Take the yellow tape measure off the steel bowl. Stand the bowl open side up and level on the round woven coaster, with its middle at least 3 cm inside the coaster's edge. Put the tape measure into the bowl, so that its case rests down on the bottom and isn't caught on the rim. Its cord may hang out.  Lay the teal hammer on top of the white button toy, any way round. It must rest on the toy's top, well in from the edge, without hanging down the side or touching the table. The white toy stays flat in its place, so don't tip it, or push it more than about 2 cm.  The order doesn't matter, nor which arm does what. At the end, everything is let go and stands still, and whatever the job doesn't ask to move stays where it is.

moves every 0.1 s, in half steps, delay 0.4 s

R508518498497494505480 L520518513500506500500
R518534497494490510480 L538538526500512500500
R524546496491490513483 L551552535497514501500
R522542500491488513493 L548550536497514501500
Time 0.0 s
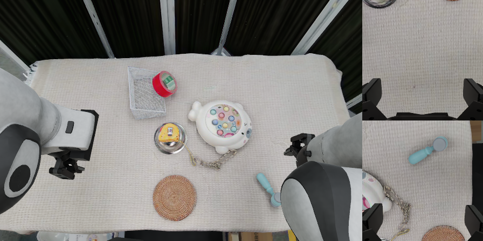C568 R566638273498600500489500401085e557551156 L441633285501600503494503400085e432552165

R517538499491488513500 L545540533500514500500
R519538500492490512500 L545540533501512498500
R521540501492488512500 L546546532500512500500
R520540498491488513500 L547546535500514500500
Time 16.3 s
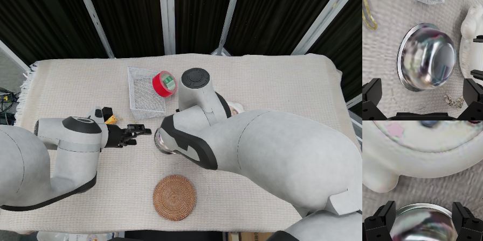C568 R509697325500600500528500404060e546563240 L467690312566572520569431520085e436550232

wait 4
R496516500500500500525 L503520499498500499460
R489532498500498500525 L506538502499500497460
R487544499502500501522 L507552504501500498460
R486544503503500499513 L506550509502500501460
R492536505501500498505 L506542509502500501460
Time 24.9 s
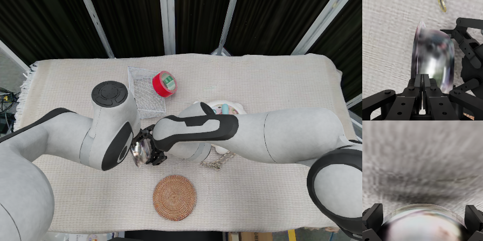C568 R462709304431570480528500404085e572590262 L460678303494600498595507529001e442545212

R521502501 L525510516498490470499
R508502498 L493506519486480477499
R500502496 L473498523479478482499
R501504498 L481498523478478479499
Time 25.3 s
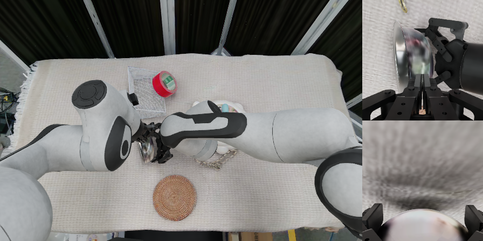C568 R468709306431569480528500404085e575590262 L471674306517598505594483529001e441545210

R504504500 L484506518477476481499
R504504500 L480506520479476482499
R503504499 L480504520479478482499
L482504521480478480499
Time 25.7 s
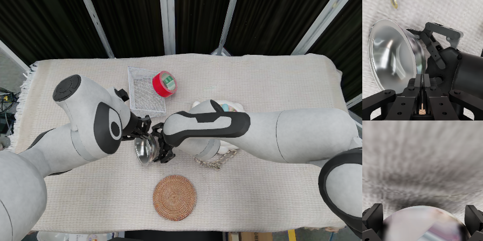C568 R469709306431569479528500404085e576589261 L470675309533594500585471544001e440545216

L483508520481478481499
L485508516484482485499
L490504512487486487499
L495500508493494493499
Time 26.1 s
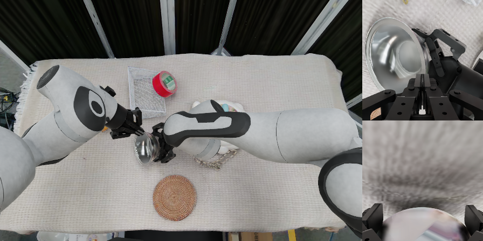C568 R469710306431569479528500404085e576589261 L466676313546588492571469563001e437547224

L493502507493494493499
L493504507491492492499
L488506511490488489499
L488508511490488489499
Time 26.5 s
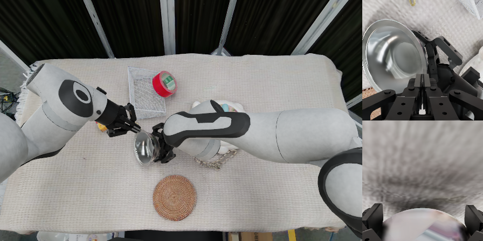C568 R469710306431570479528500404085e576589261 L463677316556582490559469575001e434549230

L496504507493494493499
L500502504
hold
hold
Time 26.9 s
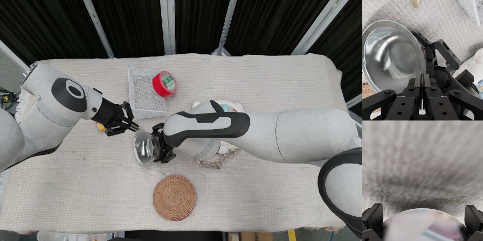C568 R469710306431570479528500404085e576589261 L461678317561579489552471581001e433551233

hold
L506514499500490500537
L513526499499482502537
L520538498501482503534
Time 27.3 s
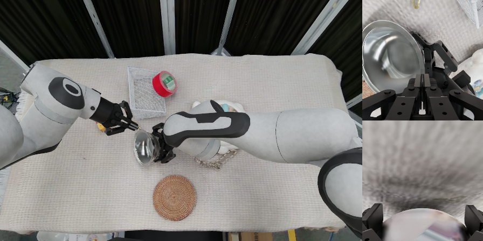C568 R469710306431570479528500404085e576589261 L460678318563577489550472582001e432551235

L524534499500488500525
L521528504500494500517
L516526501500498500509
L513520501
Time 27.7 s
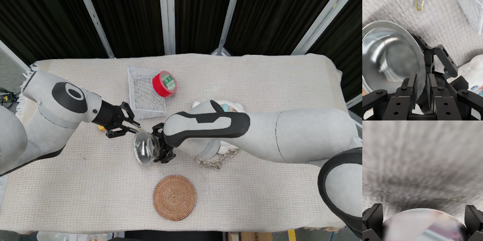C568 R469710306431570479528500404085e576589261 L462682318563577493543473586017e432552236

L511512502
L506510502
L508510503
L511514502
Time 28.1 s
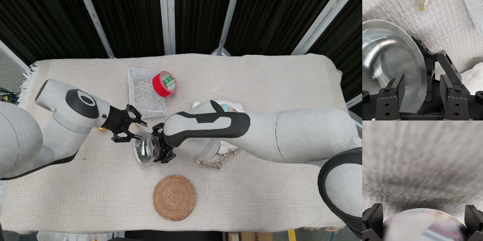C568 R469710306431570479528500404085e576589261 L466687317563577495540474588038e433553238

L511514502
L510512504
L508508503
L503506502
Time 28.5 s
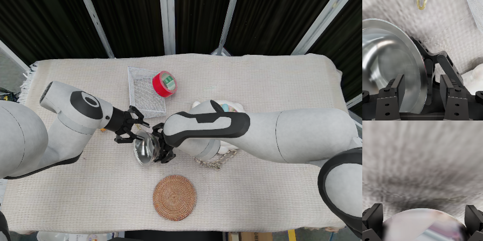C568 R469710306431570479528500404085e576589261 L468689317563577495540474588038e434554240

hold
hold
hold
L499500502503498499462
